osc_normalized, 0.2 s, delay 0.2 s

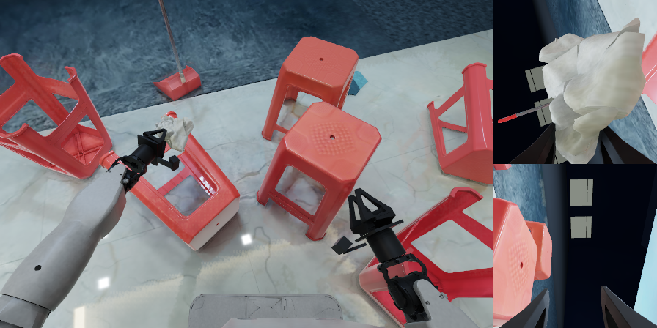R 378 -197 632, 95 32 0, 0 0 100, 44. L 648 342 507, 90 -31 -29, -21 28 -94, 34. Base. Camera 161 60 1169, 50 0 -87, 0 -100 0

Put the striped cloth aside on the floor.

[0.000, 0.000, 0.000, 0.000, 0.000, 0.000, 0.00, -0.102, 0.089, 0.012, 0.000, -0.072, 0.091, 0.32, 0.000, 0.000, 0.000]
